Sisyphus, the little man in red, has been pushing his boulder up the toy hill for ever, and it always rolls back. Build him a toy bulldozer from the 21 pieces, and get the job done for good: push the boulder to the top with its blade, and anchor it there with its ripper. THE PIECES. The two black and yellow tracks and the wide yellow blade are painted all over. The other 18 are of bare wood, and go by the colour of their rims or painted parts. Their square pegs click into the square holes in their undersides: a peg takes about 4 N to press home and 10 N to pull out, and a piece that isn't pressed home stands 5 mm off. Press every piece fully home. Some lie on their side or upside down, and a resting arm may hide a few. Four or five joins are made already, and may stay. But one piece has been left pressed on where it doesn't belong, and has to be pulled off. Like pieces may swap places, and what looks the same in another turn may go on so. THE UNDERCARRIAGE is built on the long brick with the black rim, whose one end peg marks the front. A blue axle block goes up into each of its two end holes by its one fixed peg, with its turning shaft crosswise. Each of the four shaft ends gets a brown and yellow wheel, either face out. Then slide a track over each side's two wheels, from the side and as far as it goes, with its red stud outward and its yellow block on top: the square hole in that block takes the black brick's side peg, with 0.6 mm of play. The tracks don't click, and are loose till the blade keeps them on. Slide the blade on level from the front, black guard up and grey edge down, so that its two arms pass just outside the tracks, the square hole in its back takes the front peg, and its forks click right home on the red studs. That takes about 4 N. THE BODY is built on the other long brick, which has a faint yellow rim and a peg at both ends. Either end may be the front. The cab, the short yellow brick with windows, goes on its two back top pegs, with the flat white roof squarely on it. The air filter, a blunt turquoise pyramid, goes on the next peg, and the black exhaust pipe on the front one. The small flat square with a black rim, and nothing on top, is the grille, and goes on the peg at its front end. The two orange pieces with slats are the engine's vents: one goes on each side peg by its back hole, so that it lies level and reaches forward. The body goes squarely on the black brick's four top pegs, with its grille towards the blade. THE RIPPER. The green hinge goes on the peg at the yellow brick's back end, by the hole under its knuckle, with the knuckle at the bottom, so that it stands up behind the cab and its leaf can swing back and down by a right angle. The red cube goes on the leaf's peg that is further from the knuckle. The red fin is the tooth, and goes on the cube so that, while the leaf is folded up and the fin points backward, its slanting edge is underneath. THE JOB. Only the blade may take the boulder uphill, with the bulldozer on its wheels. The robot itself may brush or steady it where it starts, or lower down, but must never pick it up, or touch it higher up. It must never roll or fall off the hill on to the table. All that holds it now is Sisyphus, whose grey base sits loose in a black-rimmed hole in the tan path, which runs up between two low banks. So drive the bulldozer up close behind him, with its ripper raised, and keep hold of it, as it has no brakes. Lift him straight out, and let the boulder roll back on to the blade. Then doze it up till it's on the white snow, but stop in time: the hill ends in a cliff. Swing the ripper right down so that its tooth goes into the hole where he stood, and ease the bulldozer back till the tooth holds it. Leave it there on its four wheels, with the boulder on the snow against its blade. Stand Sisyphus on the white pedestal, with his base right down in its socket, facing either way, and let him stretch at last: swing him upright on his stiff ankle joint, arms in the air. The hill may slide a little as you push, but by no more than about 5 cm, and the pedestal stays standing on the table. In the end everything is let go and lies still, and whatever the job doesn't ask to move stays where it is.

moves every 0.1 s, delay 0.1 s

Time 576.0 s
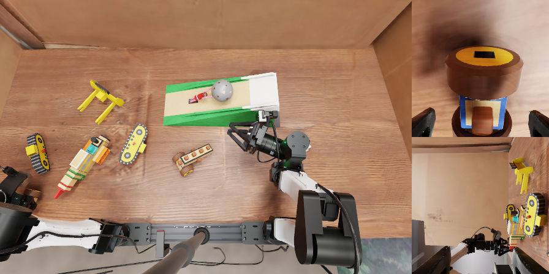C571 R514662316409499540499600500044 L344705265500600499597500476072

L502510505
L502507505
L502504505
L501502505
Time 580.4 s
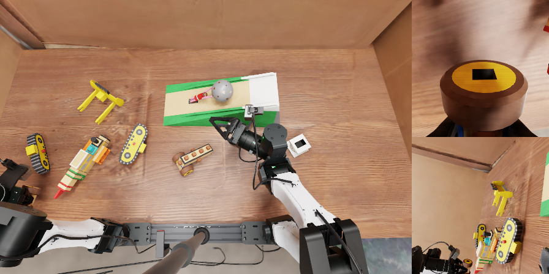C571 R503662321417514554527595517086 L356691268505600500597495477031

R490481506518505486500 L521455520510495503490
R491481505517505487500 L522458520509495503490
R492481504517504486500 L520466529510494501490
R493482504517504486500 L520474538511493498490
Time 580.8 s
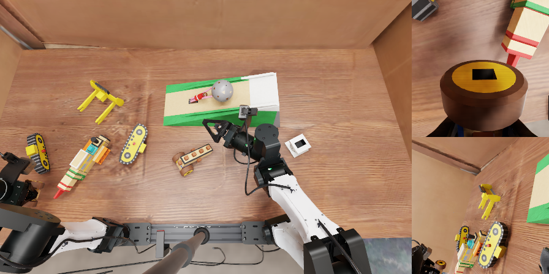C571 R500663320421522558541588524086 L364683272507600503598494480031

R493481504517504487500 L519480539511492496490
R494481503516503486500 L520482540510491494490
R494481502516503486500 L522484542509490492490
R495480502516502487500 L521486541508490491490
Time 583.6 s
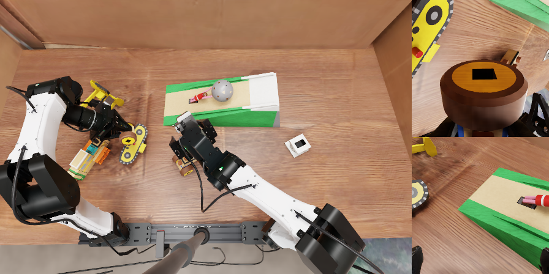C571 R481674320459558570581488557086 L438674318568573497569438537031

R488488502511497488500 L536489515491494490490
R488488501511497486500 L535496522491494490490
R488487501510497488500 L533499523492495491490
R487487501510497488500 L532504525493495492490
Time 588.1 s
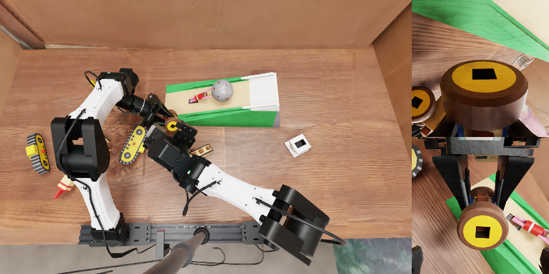C571 R471679321476557579557442558086 L469690333580557483555441560031

R497513516
R497512519500498500500
R496509519
R497503513
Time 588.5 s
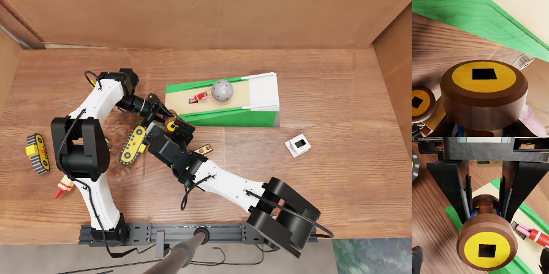C571 R469683325475556579557442559086 L469690333580557483555441560031

R495498514500499502500
R492491516502499504500
R491491518502500504500
R492489516502500503500
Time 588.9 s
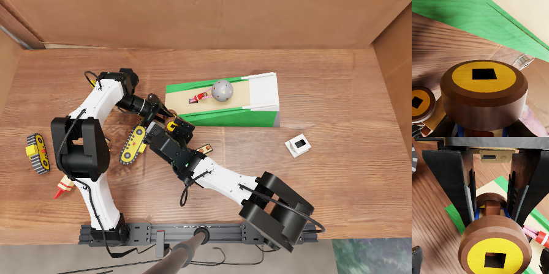C571 R469687327475556579556442559086 L469690333580557483555441560031

R494489512501500502500
R497490509
R499493508500500502500
R501496507500500501500
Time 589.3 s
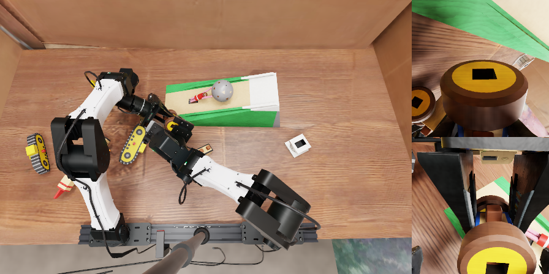C571 R468687328475556579556442559086 L469690333580557483555441560031

R501496506
R500496506
R500496506
R500496506
R500496506
R500496506
R500496506
R499495504
R498495503
R497495502
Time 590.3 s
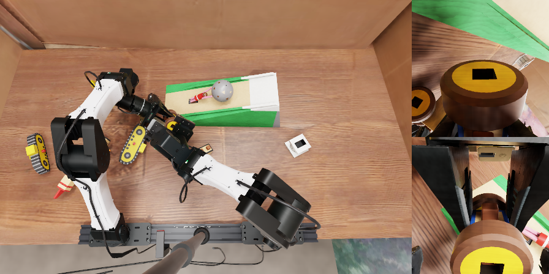C571 R469688329475557578556442560086 L469690333580557483555441560031

R497494503
R497494503
R497494503
R497494503
R495487507502500503500
R493479511503500504500
R494482509503500503500
R496489505
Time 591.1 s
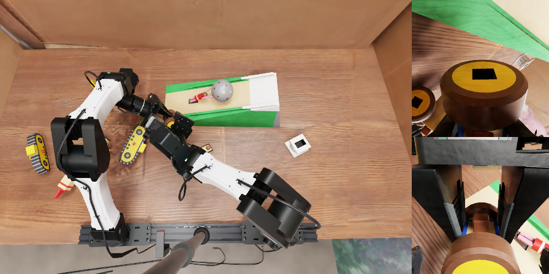C571 R468685331474555579557443559086 L469690333580557483555441560031

R500498500
R501502498500500499500
R503504497
R504507496499500498500
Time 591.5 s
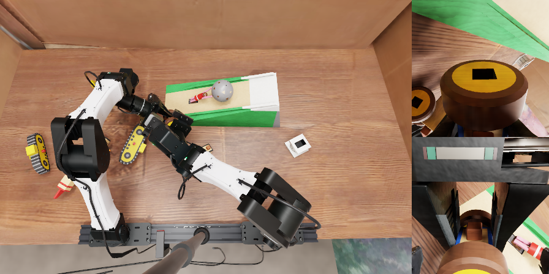C571 R467683332474554580558442558086 L469690333580557483555441560031

R506510495498500497500
R506511494498500497500
R506511494498500497500
R506510494498500497500
R506510494498500497500
R506510494498500497500
R506510494498500497500
R506510494498500497500
R505509495
R503505497
R501502498
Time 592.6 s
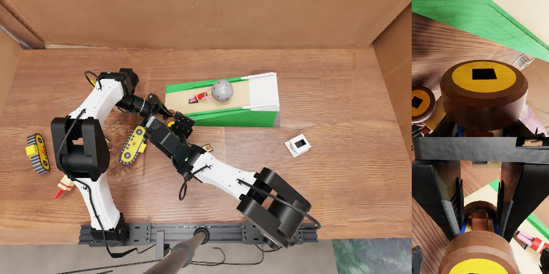C571 R468686331475556579556442559086 L469690333580557483555441560031

R501501498
R501501498
R501501498
hold
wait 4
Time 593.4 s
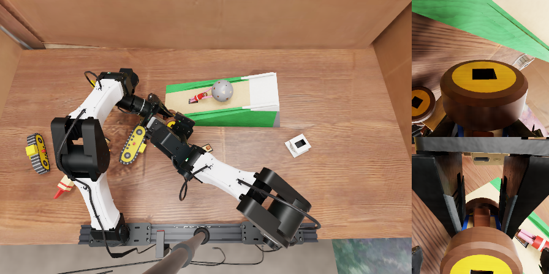C571 R469686331475556579556442559086 L469690333580557483555441560031

hold
R500498501501501500460
R500498500501501500460
R500498501501501501460
R500498501501501501460
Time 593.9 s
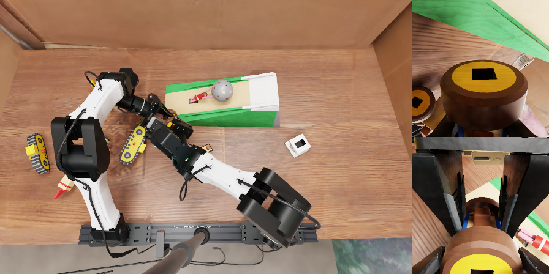C571 R469687331475556579556442559051 L469690333580557483555441560031

R501499501501501500460
R501498501501501500460
R500498501
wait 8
L500500500500500500514
L500500500500500501514
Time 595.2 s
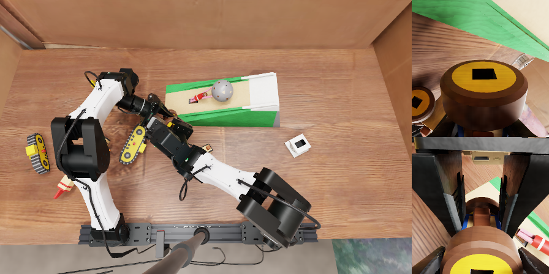C571 R469686331476556579556442559051 L469690333580557483555441560031

L498498502500500501512
L496496503501500501500
R498500499 L493494505
R498500499 L491495504
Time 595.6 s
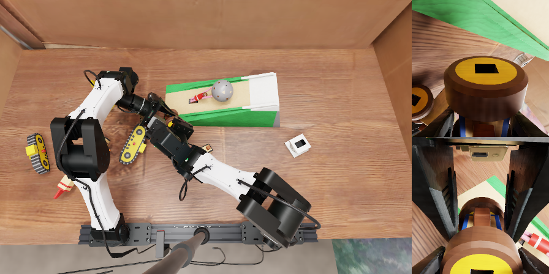C571 R470686331477556580556441557051 L469688334580557482555441560043

R498500499 L486494505
R498500499 L483495505
R498500499 L482495506
R498500499 L482496505503501501500
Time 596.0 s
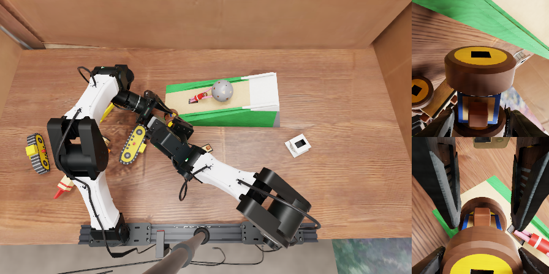C571 R470686331477556580556441557051 L466685334581556482554442561043

R498500499 L484497504503501501500
R498500499 L486499504503501501500
R498500499 L489500503503501501500
L491502502
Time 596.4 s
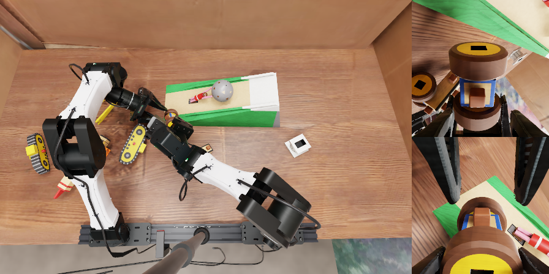C571 R470686331477556580556441558051 L462682335581556483553440560043

L493504500500501502500
L494506498
L495507499
L495506499
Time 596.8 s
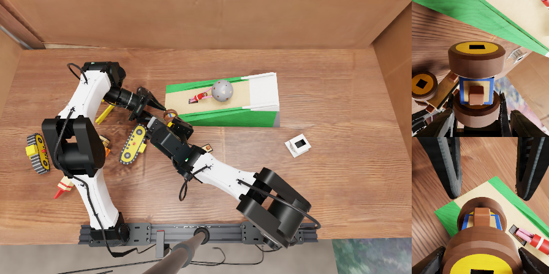C571 R469686331476556579556441558051 L462682335581556483554440560043

L495507499
L495506499
L495506499
L495506499
L495506499
L495507499
L495506499
L497505499
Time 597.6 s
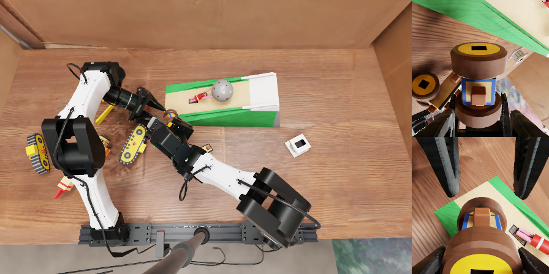C571 R469686331476556579556441558051 L461682335581556483554440559043

L498504499
L498504499
L498504499
L499504499
L498504499
L498504499
L499504499
L499504499
L499504499
L499504499
R501489504500500501490 L498497500502501501500
R502479508 L497490501505501502500
R509473512498500499490 L496484502509502504500
R513465516497499499490 L495478503512503506500
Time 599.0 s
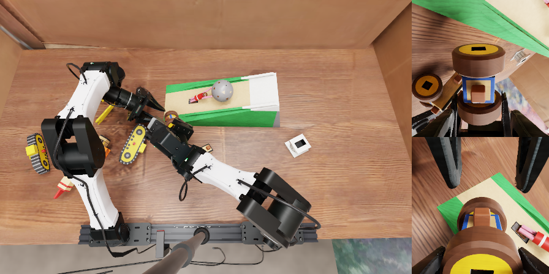C571 R470687330477559577554442560051 L460683335580558482556441558043

R524463518495500496490 L494470504517504508500
R531466517493499494490 L493462504521505509500
R534468512491499493490 L492456504524505510500
R536468509490498494490 L492456504524505511500
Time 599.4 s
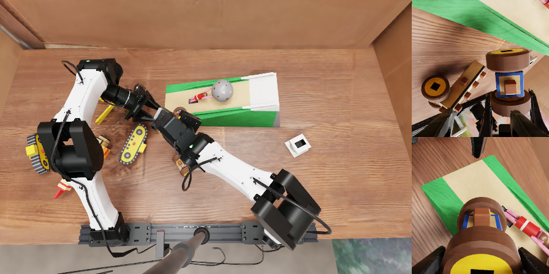C571 R479682333485570570550444566051 L458680336575564485561440551043

R527470507493498497490 L494463503520505509500
R527469503493497498490 L494465502519504510500
R530471497490497497490 L493465502520504510500
R530473497491498497490 L494464501519504510500
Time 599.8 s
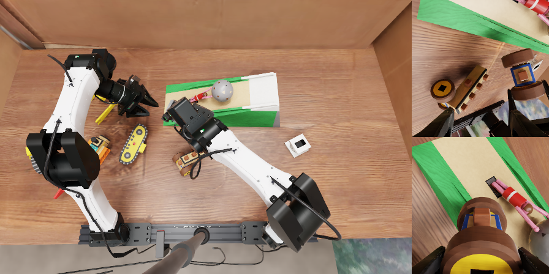C571 R491678332492580559546450574051 L455673337569572493568439539043

R530481497491498499490 L494460500520504510500
R532492493490498498490 L494459500521504511500
R530498492489498498490 L495461500520504510500
R528503490489498499490 L495460500520504510500
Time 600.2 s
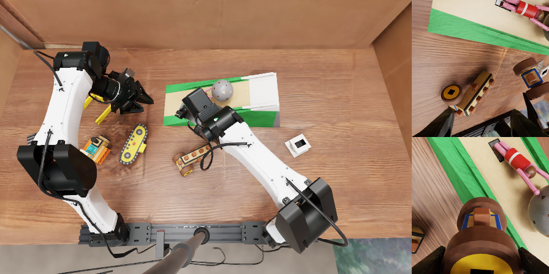C571 R502676329497588547544459580051 L452666337562579502575440529043

R528509488488498499490 L495460499520504510500
R529513485487499499490 L495460498520504510500
R532518479484499499490 L494460495520503511500
R533521473482499499490 L492461493520503512500
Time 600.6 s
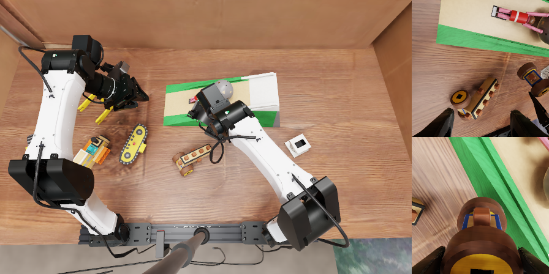C571 R511680326500594535545469584051 L450659337555583511580444519043

R530520474483499500490 L492464491518503512500
R529518472483500501490 L487478481516503515500
R529518469482500502490 L482491472514502517500
R524514473485500503490 L483497470510502516500
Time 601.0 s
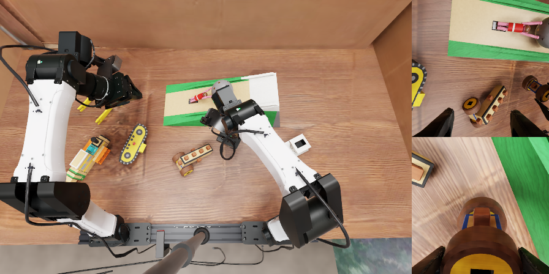C571 R521687318502598518546483587051 L446652335546586524587451509043

R516517480488499503490 L481501469509501517500
R510521484491499503490 L479507468510501518500
R508522486492499502490 L480508469508501516500
R506520489493499502490 L479507468508501517500
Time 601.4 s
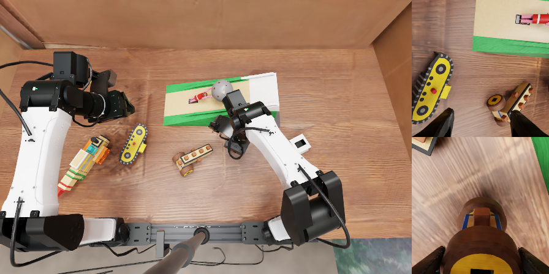C571 R526692313501600507548493588051 L440655325532590531593464505043

R505518492494499501490 L477510469509500518500
R504518493494499501490 L477512470507500517500
R505517492494499500490 L477512471507500517500
R505514492494499500490 L479512474507500516500
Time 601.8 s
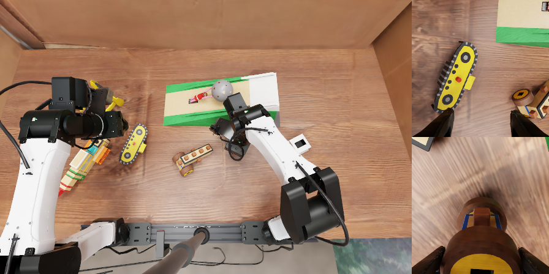C571 R526696312501600505547495588051 L435659316520591536597478503043

R505512493495500500490 L481512476506499514500
R504511494495500500490 L483509480505499513500
R504509494496500500490 L485507484504499511500
R505509494496500500490 L487506486504499509500
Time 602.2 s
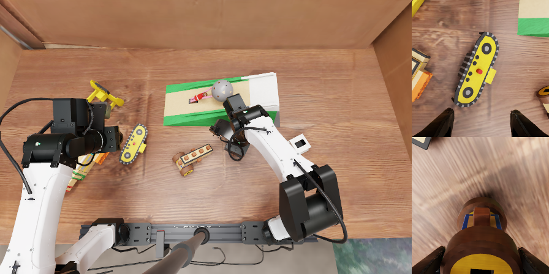C571 R526697312501600504547496588051 L430664310509591541599490502043

R505508493496500501490 L490504489504499508500
R505507493496500501490 L491503490504499507500
R504507493496500500490 L492503491503499506500
R504506494496500501490 L493503492503500505500
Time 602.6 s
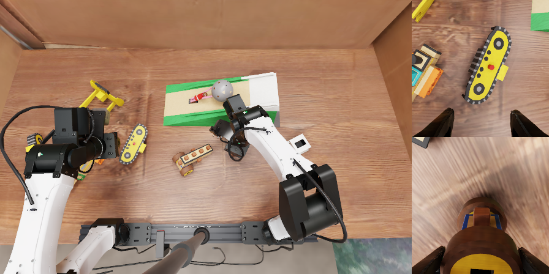C571 R526698312501600504547496588051 L427666307503591542600496502043

R504506494496500501490 L495504495501500504500
R504506494496500501490 L496505497500500503500
R504506494496500500490 L496504498
R504506494496500500490 L497504498
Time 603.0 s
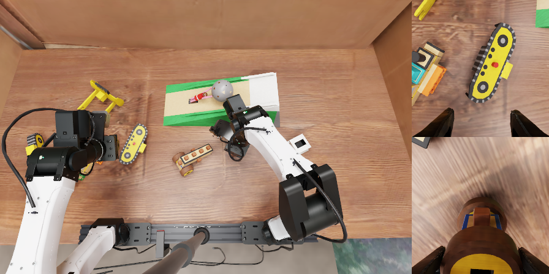C571 R526698312501600504547496588051 L426667306501591542600498502043

R504506495496499500490 L497503498
R504506495496499500490 L497503498
R504505495497499500490 L497503498
R503505495497499500490 L497503498
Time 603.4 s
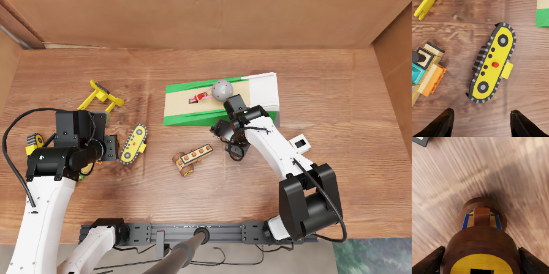C571 R526698312501600503547497588051 L426667306501591542600498502043

R503505495497500500490 L497503498
R503505495497500500490 L497501498
R503504495497500500490 L498499498
R503504495497500500490 L499499499
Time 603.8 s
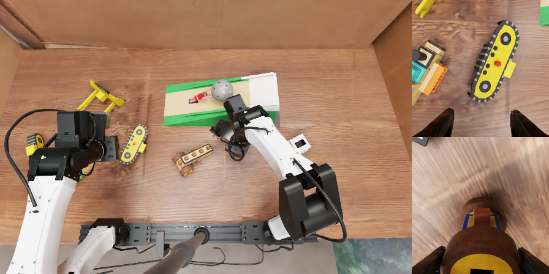C571 R526698311501600503547497588051 L426669306500591541600499502043

R503504495497500500490 L499498499
R503504495497500500490 L499498499
R503504495497500500490 L500497499
R503504495497500500490 L500497499
R502504497 L500497499
R501503498 L500497499
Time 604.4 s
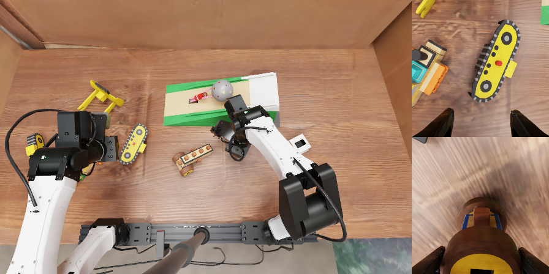C571 R527699311501600502548498588051 L426669306500591541600499502043

R501502498 L500498499
R501501498 L500498499
R501501498
R501501498
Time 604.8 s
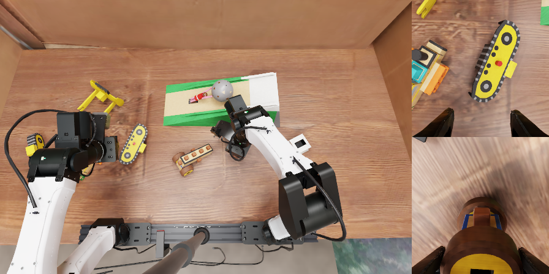C571 R527699311501600502548498588051 L426669305500591542600499502043

hold
hold
hold
hold
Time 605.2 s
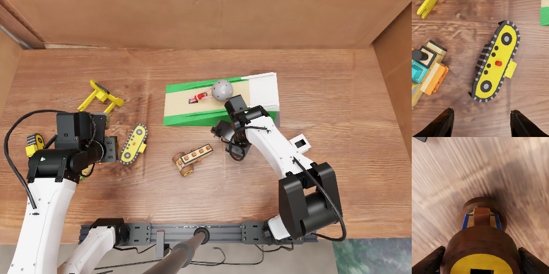C571 R527699311500600502547498588051 L426668305500591542600499502043

hold
R500501499500499500521 L503497503499502500529
R500501499500500500521 L506495507499503501529
R499492504502500501517 L513493512498507501514
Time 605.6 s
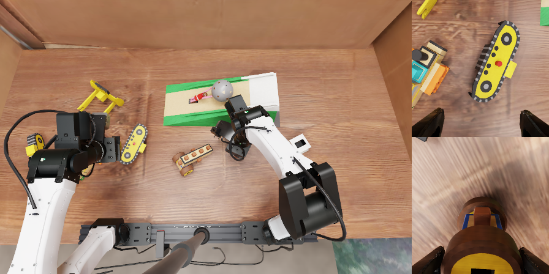C571 R527699311500600501547499588061 L426668305500591542600499502065

R496482510505500502500 L519491516496510501500
R495474512506500503500 L526490520495513502500
R494467515508500503500 L530491521494515502500
R494461516509500503500 L536494522494517503500
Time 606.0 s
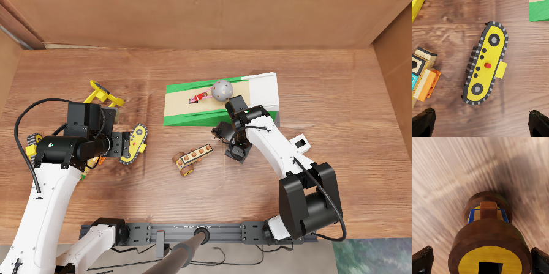C571 R527698310501600499547500588070 L432668309502593536600501492072

R495458514509500503500 L539495522493519503500
R495465513508500503500 L528495516496514502500
R503465515508504503500 L529497515496513503500
R512462516507507502500 L534497514495515503500
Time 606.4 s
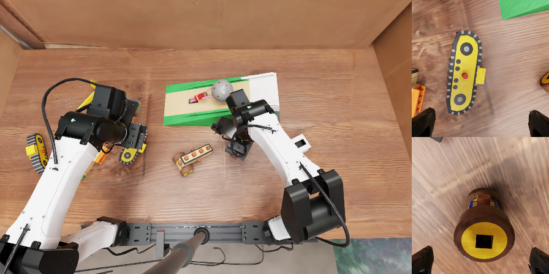C571 R527691310500600501547499588070 L442669314505596528597502476072

R510466516508506502500 L531498514496513502500
R518475517508509502500 L529501512495512502500
R528485515506512501500 L532501510495513503500
R531488514505513500500 L534501511496513503500
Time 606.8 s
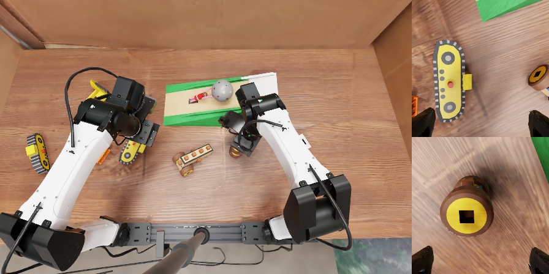C571 R533686313500600501555499583070 L451670317505597522593503463072

R533491511504513500500 L536504509495514503500
R535494509504514500500 L537505508495514503500
R533495507503513500500 L535505507495514503500
R534497503502513499500 L536508504495514504500
